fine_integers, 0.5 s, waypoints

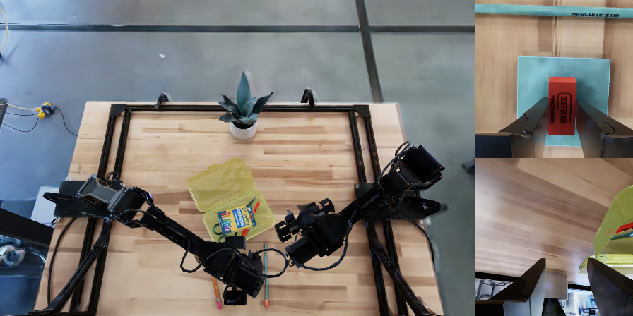R -55 -172 96, 58 28 -76, -45 89 -2, 30. L -230 -10 30, 0 -26 -97, -100 -1 0, 19. Camera -312 -10 1042, 42 1 -91, 1 -100 -1
-5472,-17207,9600,-5782,23750,1902,3017,-23034,-1000,2969,20958,-20700,2767,1926

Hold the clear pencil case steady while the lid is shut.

-5471,-17208,9607,-5783,23749,1899,3028,-23029,-969,3073,20886,-20805,2733,3390
